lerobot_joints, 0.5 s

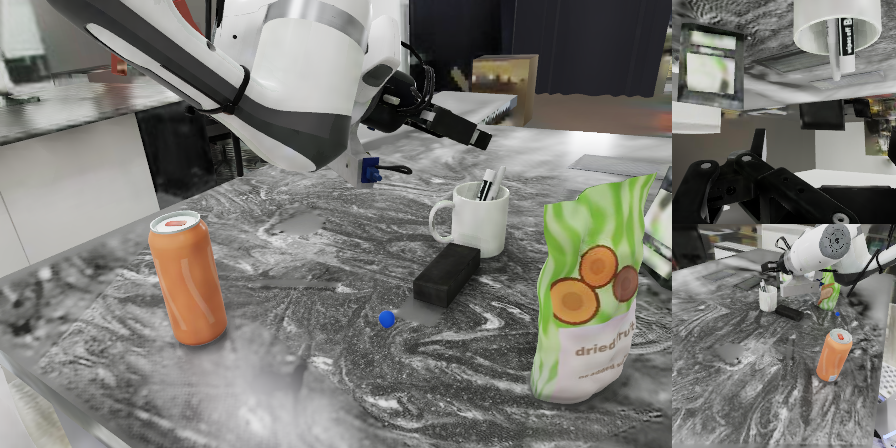R joints -9 -14 2 -137 -99 160 110, 605 -81 192, 77 -43 -47, 49 87 0, 88. Camera 28 -363 365, 66 62 -43, 65 -75 -8
{"j1.pos": -8.6, "j2.pos": -13.8, "j3.pos": 1.8, "j4.pos": -137.2, "j5.pos": -98.9, "j6.pos": 160.5, "j7.pos": 109.6, "grip.pos": 100}

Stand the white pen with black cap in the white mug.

{"j1.pos": -8.9, "j2.pos": -13.3, "j3.pos": 2.1, "j4.pos": -136.7, "j5.pos": -98.8, "j6.pos": 160.5, "j7.pos": 109.6, "grip.pos": 100}
